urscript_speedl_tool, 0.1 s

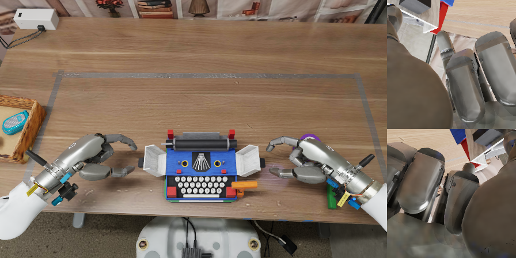R 195 663 233, -76 65 1, 0 1 -100, 41, tips -65 -139 231, -63 -191 233, -30 -138 134, -6 -138 134, 8 -149 123. L -163 662 238, 76 66 0, 0 -1 100, 41, tips -68 140 222, -68 194 223, -35 150 122, -17 156 123, 5 158 114. Camera 778, -1 90 44, 100 1 0

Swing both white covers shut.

speedl(in_tool([0.000, 0.000, 0.000, 0.00, 0.00, 0.00]), a=5) # right
rq_move(142) # right
set_thumb([0.000, 0.000, 0.000]) # right
set_index([0.000, 0.000, 0.000]) # right
set_middle([0.000, 0.000, 0.000]) # right
set_ring([0.000, 0.000, 0.000]) # right
set_little([0.000, 0.000, 0.000]) # right
speedl(in_tool([0.000, 0.000, 0.000, 0.00, 0.00, 0.00]), a=5) # left
rq_move(140) # left
set_thumb([0.000, 0.000, 0.000]) # left
set_index([0.000, 0.000, 0.000]) # left
set_middle([0.000, 0.000, 0.000]) # left
set_ring([0.000, 0.000, 0.000]) # left
set_little([0.000, 0.000, 0.000]) # left
